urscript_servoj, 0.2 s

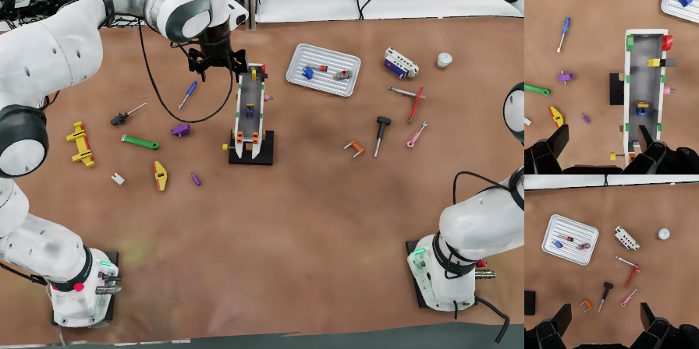R joints 5 3 -2 -89 2 96 4, 592 -483 469, 8 3 -100, 0 -100 -3, 87. L joints -22 10 -25 -97 3 106 -41, 433 98 348, -2 -2 -100, -8 -100 2, 88. Camera -271 20 1221, 43 -2 -90, -4 -100 0
servoj([0.0855, 0.0479, -0.0347, -1.5609, 0.0302, 1.6840, 0.0647]) # right
rq_move(2) # right
servoj([-0.3875, 0.1818, -0.4312, -1.7014, 0.0540, 1.8554, -0.7233]) # left
rq_move(1) # left

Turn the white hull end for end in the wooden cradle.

servoj([-0.4647, 0.3017, -0.4478, -1.5860, 0.1342, 1.8455, -0.8264]) # left
